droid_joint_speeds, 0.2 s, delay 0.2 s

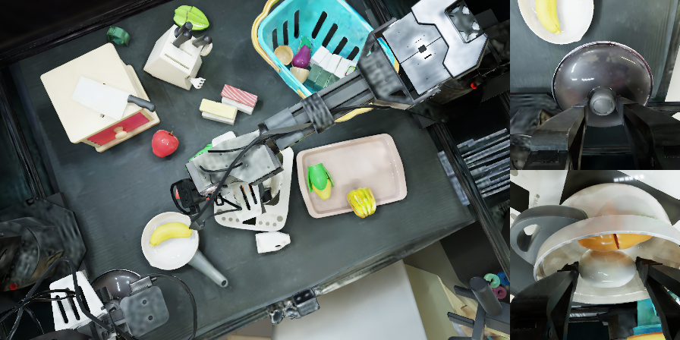R joints 3 41 -29 5 98 9, -47 -18 73, -5 -36 -93, 100 -9 -2, 55. L joints -41 -19 32 0 77 -43, -160 293 167, 0 0 -100, -100 -1 0, 26. Camera -105 26 714, 11 -6 -99, -40 -92 1

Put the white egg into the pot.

[0.00, 0.00, -0.01, 0.00, 0.00, 0.00, 0.75, 0.00, 0.00, 0.00, 0.00, 0.00, 0.00, 1.00]
